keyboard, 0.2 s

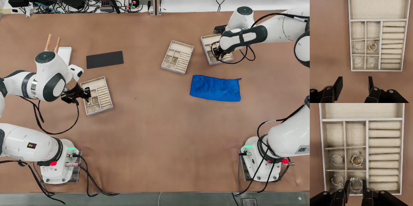R 401 995 691, 0 100 0, 98 0 19, 26. L -390 905 352, 3 99 -11, 95 1 31, 50. Camera 1035, -1 93 35, 100 1 0

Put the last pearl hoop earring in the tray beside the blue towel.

R> x26 L> a1 f1 s1
